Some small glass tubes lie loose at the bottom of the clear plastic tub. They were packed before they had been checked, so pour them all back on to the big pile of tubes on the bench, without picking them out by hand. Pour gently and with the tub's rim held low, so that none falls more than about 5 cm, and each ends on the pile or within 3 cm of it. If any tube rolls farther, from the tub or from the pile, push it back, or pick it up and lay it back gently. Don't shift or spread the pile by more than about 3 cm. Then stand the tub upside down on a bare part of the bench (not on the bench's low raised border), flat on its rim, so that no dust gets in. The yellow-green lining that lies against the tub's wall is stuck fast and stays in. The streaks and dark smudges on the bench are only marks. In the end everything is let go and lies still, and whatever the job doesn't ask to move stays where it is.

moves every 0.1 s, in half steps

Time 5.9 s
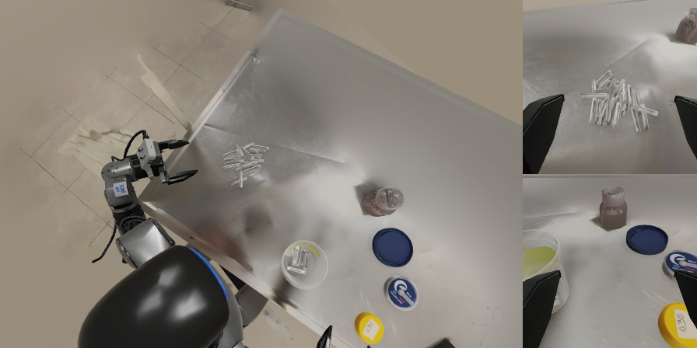C575 R542644201542525588589508456082e487651169 L454649302592525531533494406082e420658250

L525500493497510500460
L552498487497518500460
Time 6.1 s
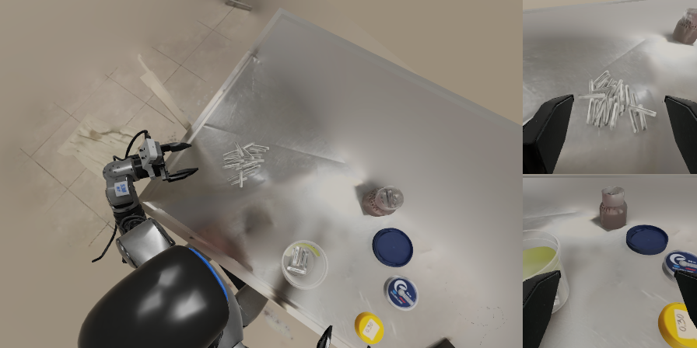C575 R542644201542525588589508456082e487651169 L456649302593524528530493405058e421659251

L594498474494534503470
L620498463496544504490e502494548
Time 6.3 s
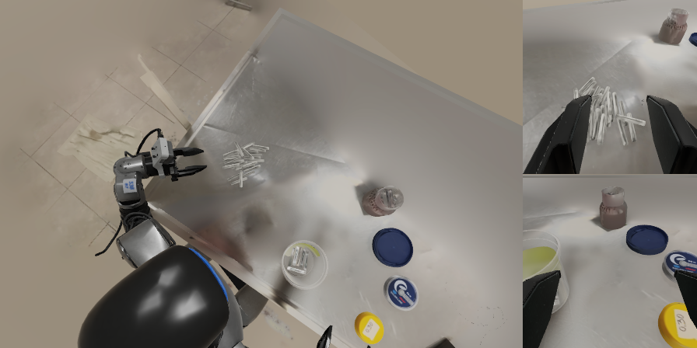C575 R542644201542525588589508456082e487651169 L465649300595525519521493402039e422659255

L636500450496552507500e510492560
L644502436495556506500
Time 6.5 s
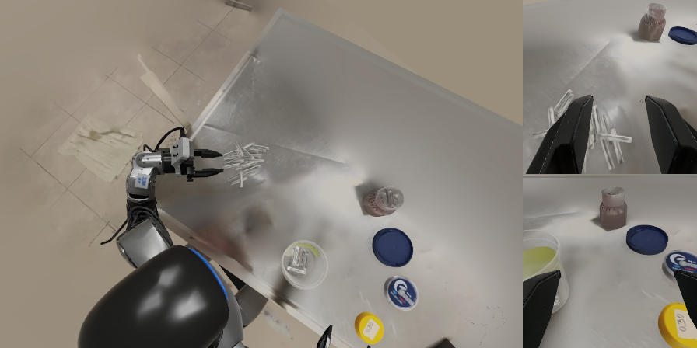C575 R542644201542525588589508456082e487651169 L477648296596527503506493400038e423658260

L642502426496556507500
L636508418501556511500
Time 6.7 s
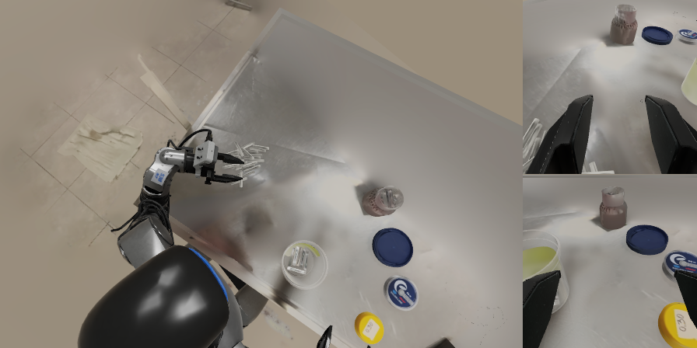C575 R542644201542525588589508456082e487651169 L490647290595528486488493401038e428658267

L629512411505554515500
L624516407508552518500
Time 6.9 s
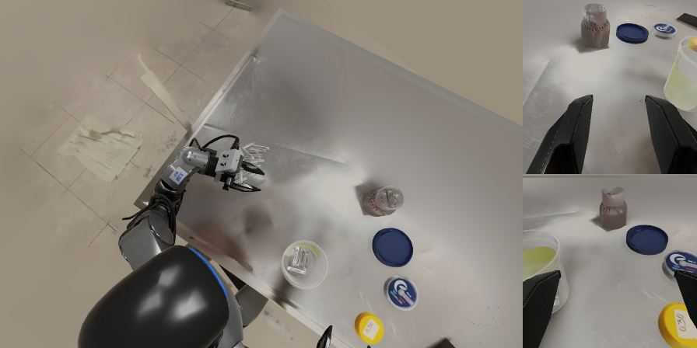C575 R542644201542525588589508456082e487651169 L502647282591531471471494404038e436657273

L615520399510550522500
L606522394513548525500
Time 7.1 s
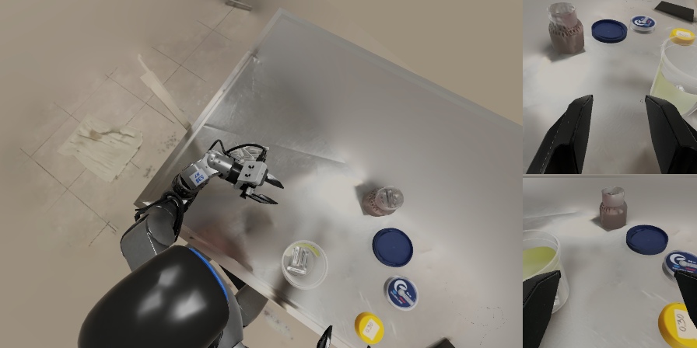C575 R542644201542525588589508456082e487651169 L512648273583537459457496410038e445655278

L597524386517544529500
L593524382519542530500
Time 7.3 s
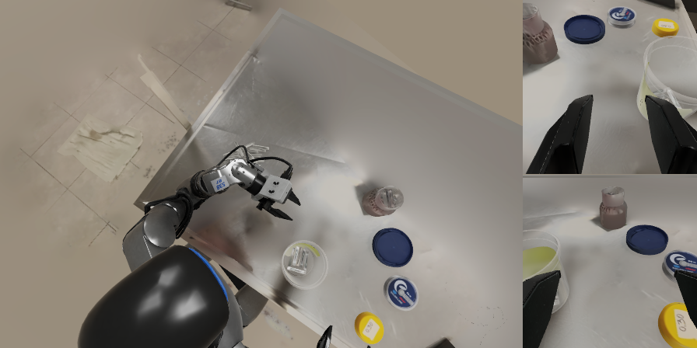C575 R542644201542525588589508456082e487651169 L521649263574545449444497417038e456651280

L579524385520538532500
L568524395520532532500
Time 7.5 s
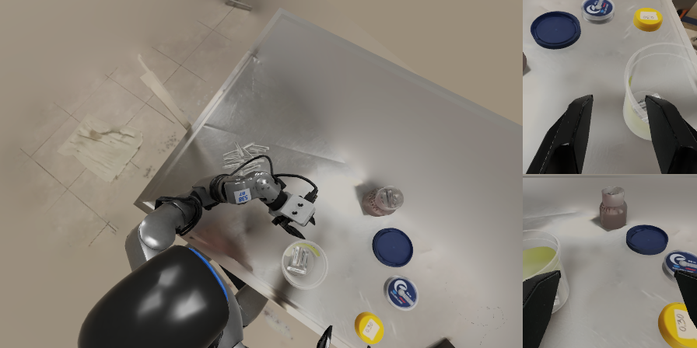C575 R542644201542525588589508456082e487651169 L528650252562554443435496424038e467647279

L547520421517522526500
L534516444514514521500
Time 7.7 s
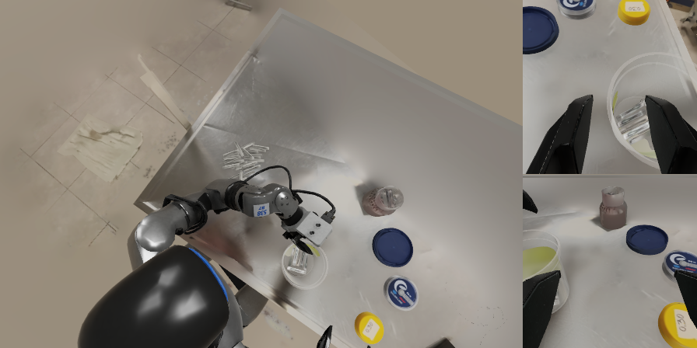C575 R542644201542525588589508456082e487651169 L532652245553561442430494429038e475643277

L520506475509506511500
L512498492
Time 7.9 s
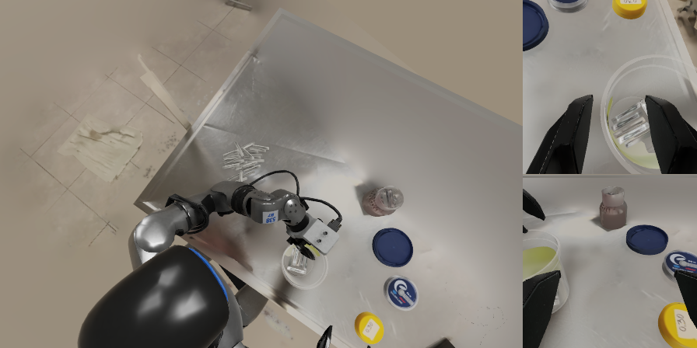C575 R542644201542525588589508456082e487651169 L533654242549565442429492430038e477641276

L507492501
L507488501
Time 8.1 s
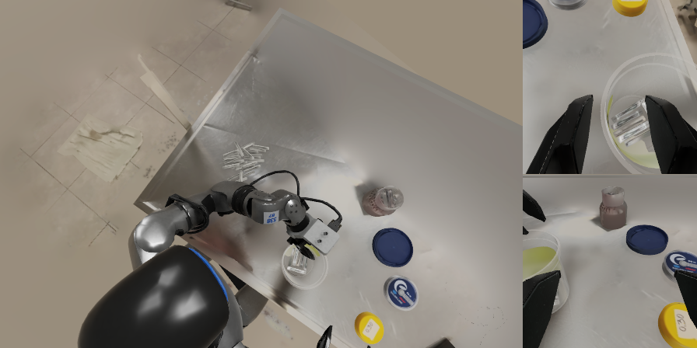C575 R542644201542525588589508456082e487651169 L533654242549565442429492430038e477641276

L507486501
L507486504
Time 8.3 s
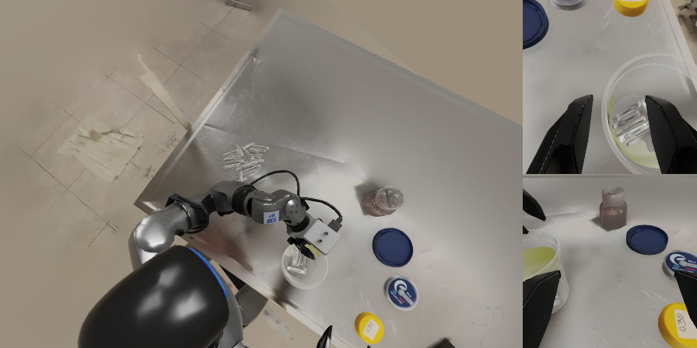C575 R542644201542525588589508456082e487651169 L533654242549565443429492430038e477641276

L506488503
L504492501
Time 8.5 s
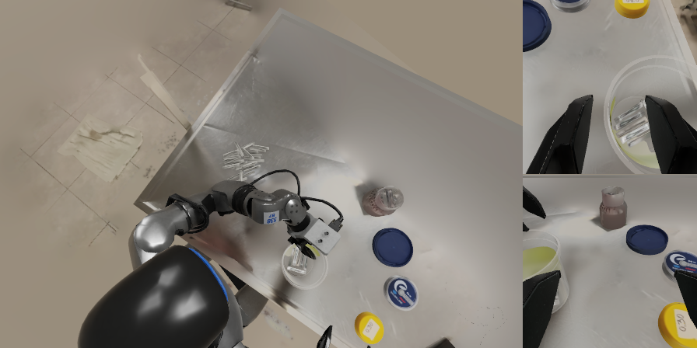C575 R542644201542525588589508456082e487651169 L533653243550565443429493430038e477641276

L503496503
L501496501
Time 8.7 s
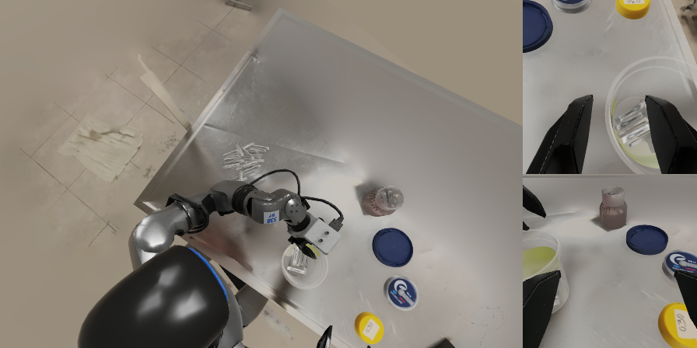C575 R542644201542525588589508456082e487651169 L534653243550565443429494430038e478640276

L500498500
hold
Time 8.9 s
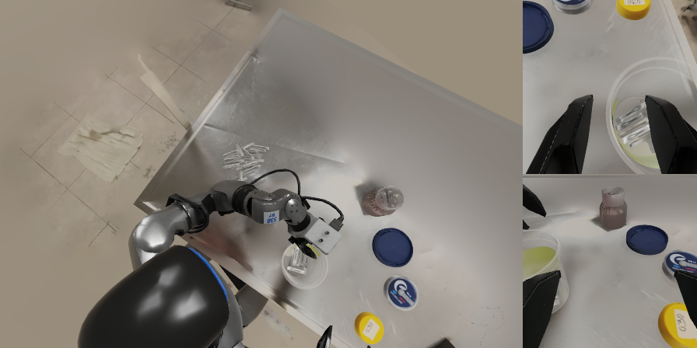C575 R542644201542525588589508456082e487651169 L534653243550565443429494430038e478640276

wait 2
L507522501
L513542504
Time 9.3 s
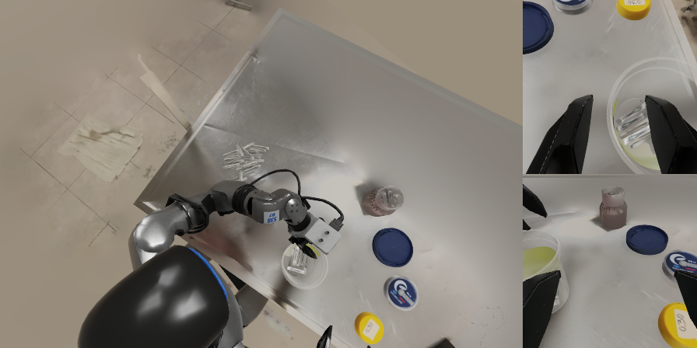C575 R542644201542525588589508456082e487651169 L534654243551565443429494430038e477641276

L514554499500500500491
L515550492500500500491
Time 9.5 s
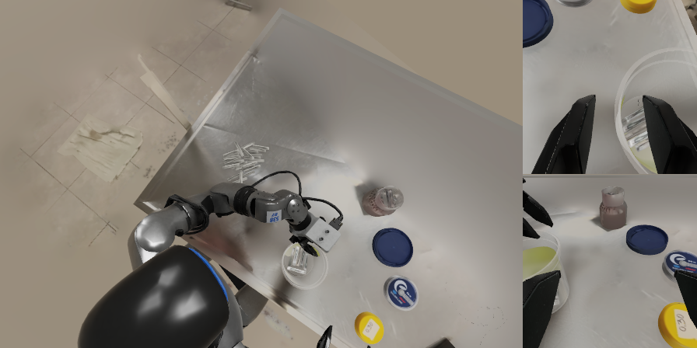C575 R542644201542525588589508456082e487651169 L536659243551565443429493430032e476643275

L512538489500500500495
L509528490
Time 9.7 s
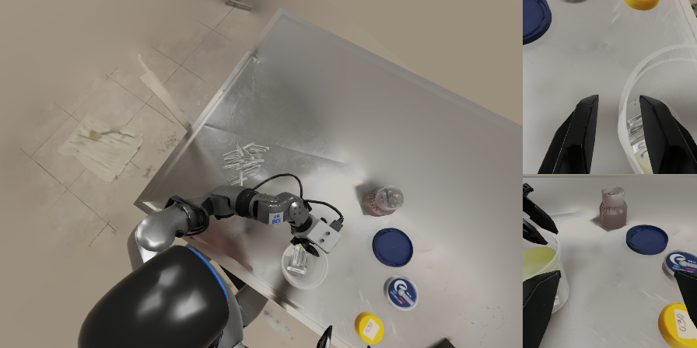C575 R542644201542525588589508456082e487651169 L537662243551565443430493429030e476645274

L504516493500502500470
L500508494500502500470
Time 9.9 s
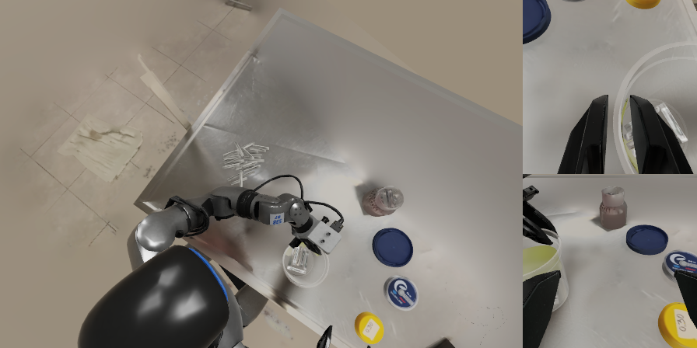C575 R542644201542525588589508456082e487651169 L537663242551564443429494430013e476645273

L498504496500502500484
L498506496500500500491
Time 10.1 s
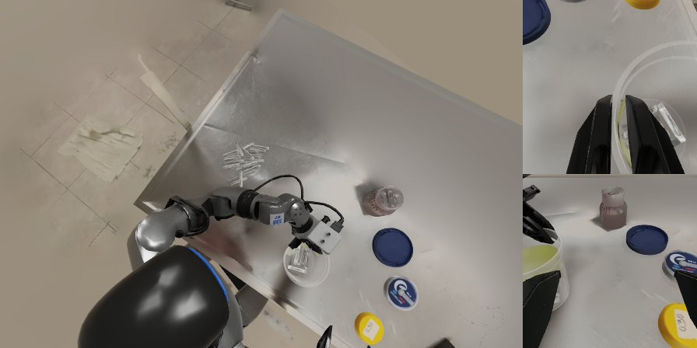C575 R542644201542525588589508456082e487651169 L537663242551564443429494430009e476645273

L498506496500500500491
L497504497500500500491
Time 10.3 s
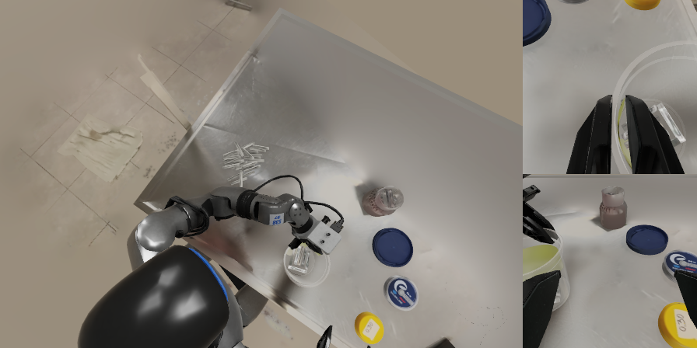C575 R542644201542525588589508456082e487651169 L538663242551564443429494430009e476645273

L496494502506498497491
L496480507511494491491
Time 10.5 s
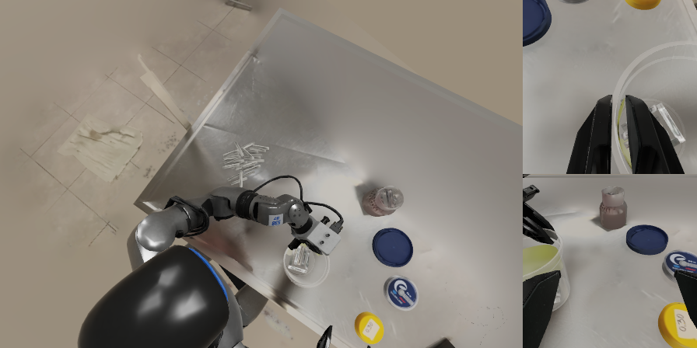C575 R542644201542525588589508456082e487651169 L537662242552565445430496429009e475645273

L492458533522488482491
L489438554530482473491
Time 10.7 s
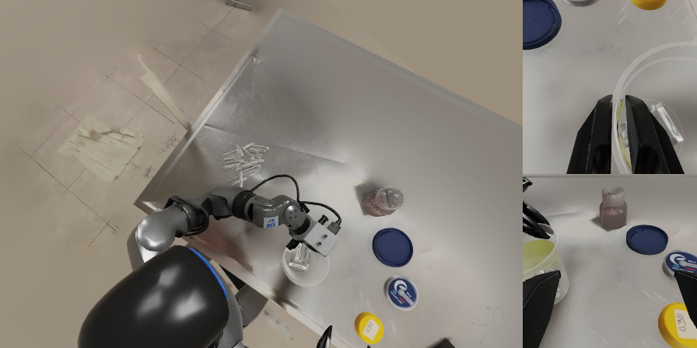C575 R542644201542525588589508456082e487651169 L536659245558565451432505427009e475645275

L483432584539480468491
L480430606542478465491
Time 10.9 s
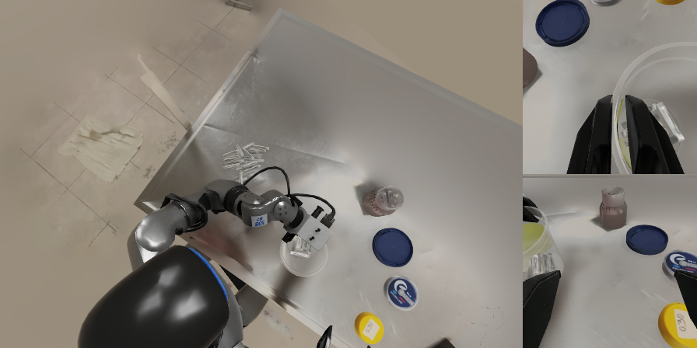C575 R542644201542525588589508456082e487651169 L534654253566565463438520424009e472643279

L474442619539478468491
L472448620538480470491
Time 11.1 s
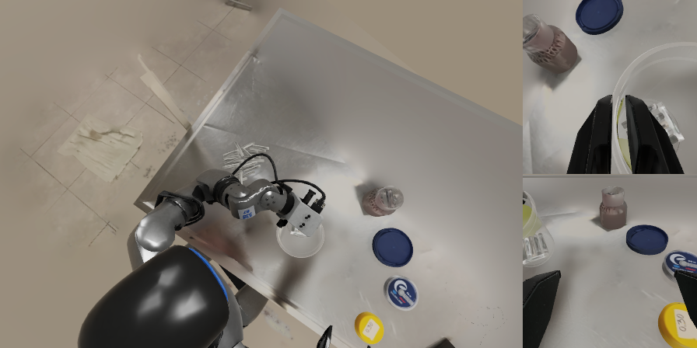C575 R542644201542525588589508456082e487651169 L532650264574563476446534423009e467642284

L468458622535482473491
L465462622537484474491
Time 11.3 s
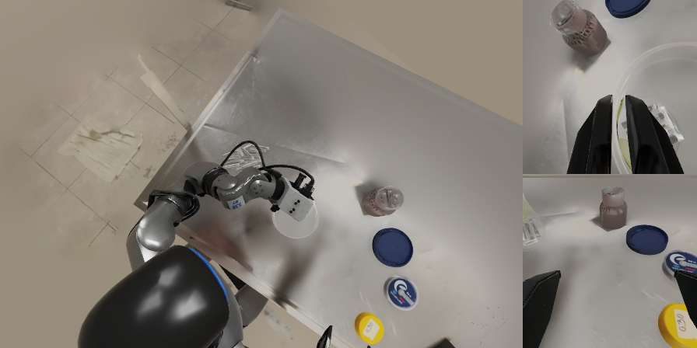C575 R542644201542525588589508456082e487651169 L528648275579561487453545425009e459641288

L462466622536484475492
L460468622536484475492
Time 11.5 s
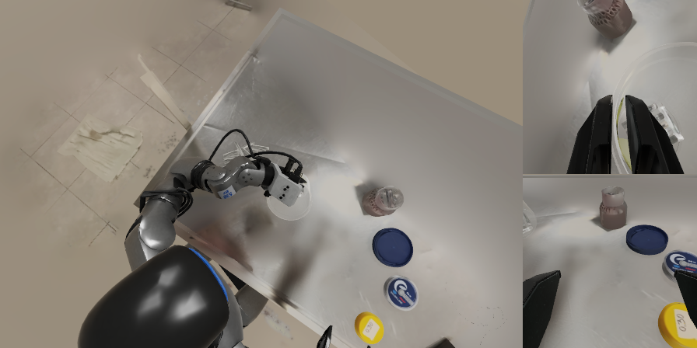C575 R542644201542525588589508456082e487651169 L524648286582557497459555427009e451641290

L454470623537484477492
L449472629540482477492
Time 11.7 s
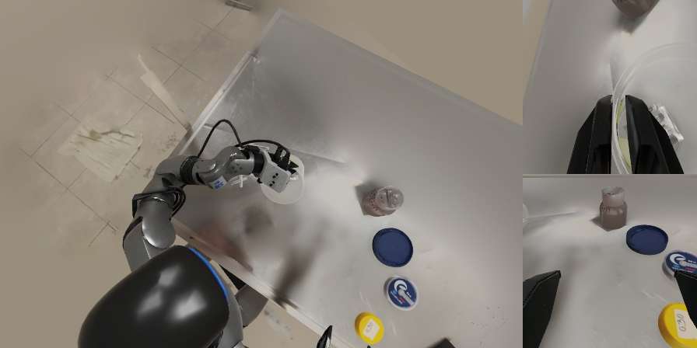C575 R542644201542525588589508456082e487651169 L520648296584553507465564431009e442641290

L441474625541482478492
L434476624544480478492
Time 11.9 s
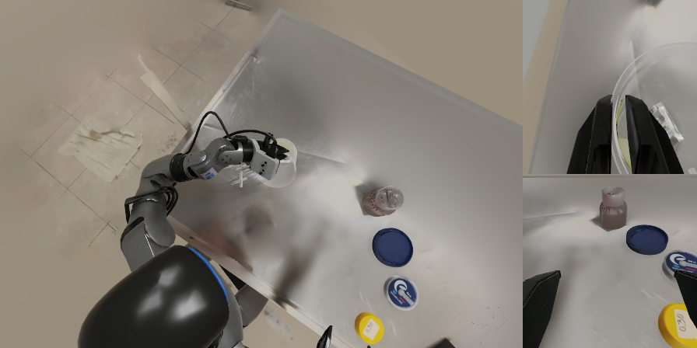C575 R542644201542525588589508456082e487651169 L514648307586548517472572436009e434642288

L427478620546478479492
L421480617550478480492
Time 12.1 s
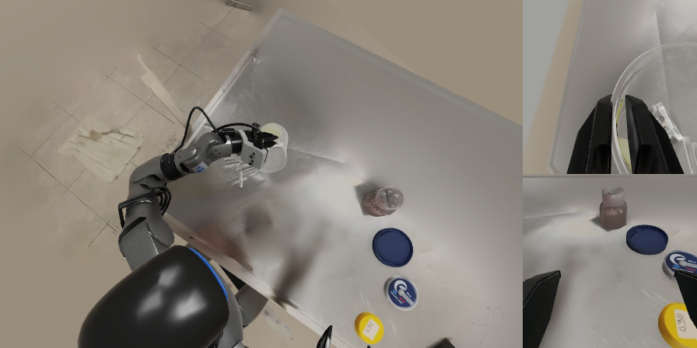C575 R542644201542525588589508456082e487651169 L507649317586542528480580444009e428642286

L415488604553474483492
L410494594559472486492
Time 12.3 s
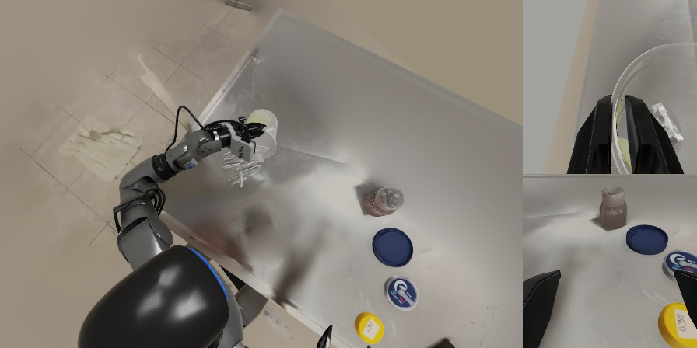C575 R542644201542525588589508456082e487651169 L499651326585534541487588454009e423642282

L425498565556472489492
L443502540551476492492
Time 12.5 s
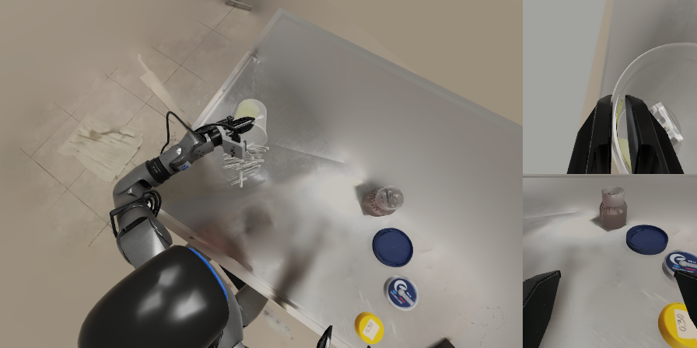C575 R542644201542525588589508456082e487651169 L493652331582524552493594467009e419644279

L467500516539482495492
L481498507530486497492
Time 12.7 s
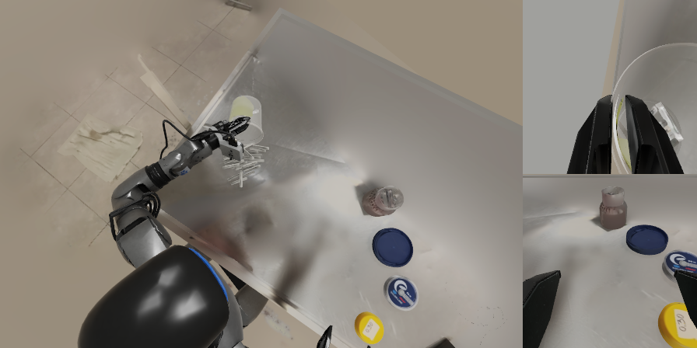C575 R542644201542525588589508456082e487651169 L490653332579517559496597477009e418645277

L490496502518492498492
L494494500510496498492
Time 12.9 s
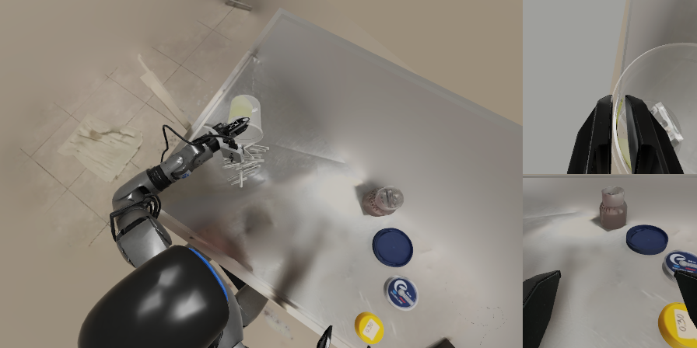C575 R542644201542525588589508456082e487651169 L490654331578514561497598481009e418646276

L494492503
L497492503
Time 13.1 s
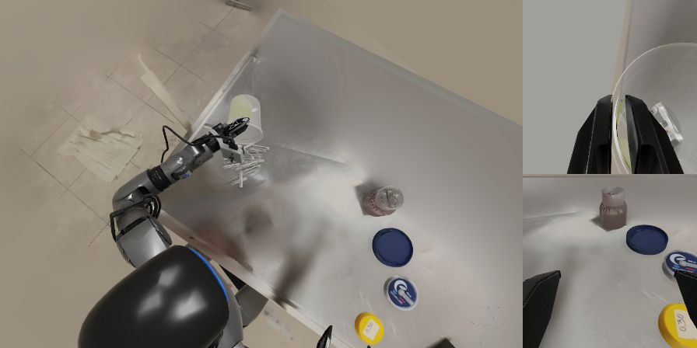C575 R542644201542525588589508456082e487651169 L490653331578514561497598482009e418646276

L497492503
L496494504
L497494503
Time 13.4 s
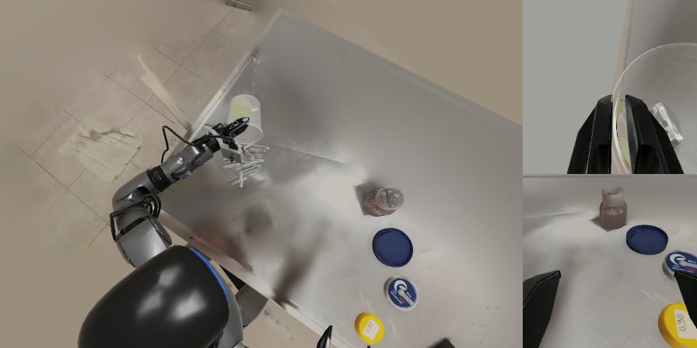C575 R542644201542525588589508456082e487651169 L490653332578513562497598482009e418646276

L497494503
L497496503
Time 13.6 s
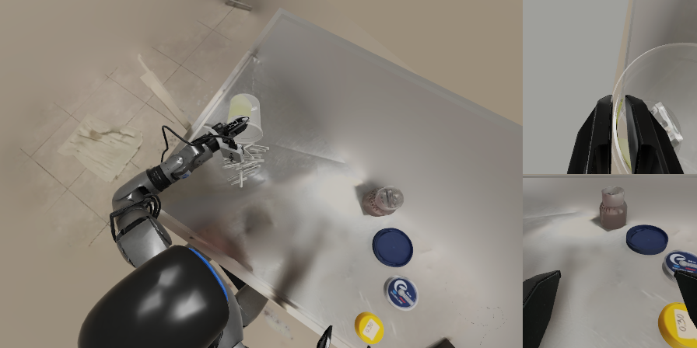C575 R542644201542525588589508456082e487651169 L490653332578513562498598482009e418646276

hold
hold
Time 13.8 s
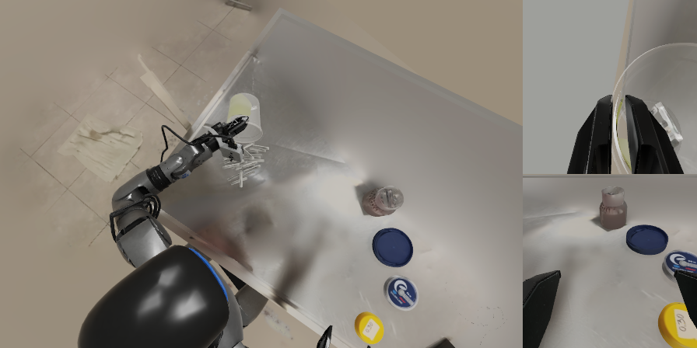C575 R542644201542525588589508456082e487651169 L489653332577513562497598483009e418646276

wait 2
L498502487507500501492
L497506476513500501492
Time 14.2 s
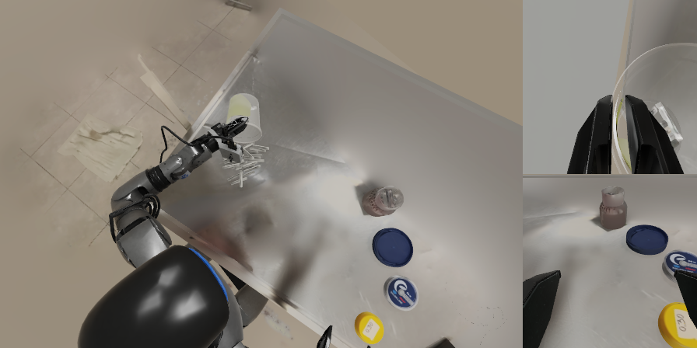C575 R542644201542525588589508456082e487651169 L489653331577512562497599485009e418646275

L500504470518500500492
L501504472517500499492
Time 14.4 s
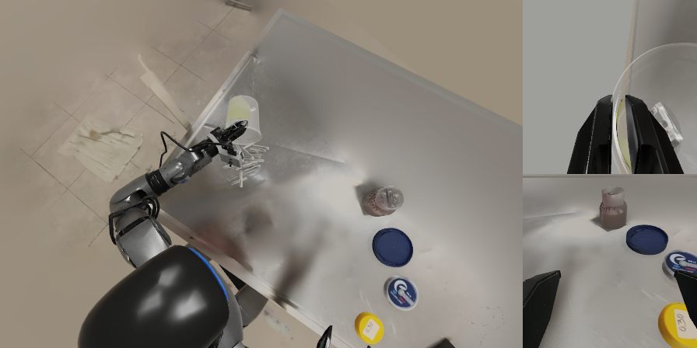C575 R542644201542525588589508456082e487651169 L489653329577509563497599490009e417647273

L500502476514500499492
L500502479514500499492
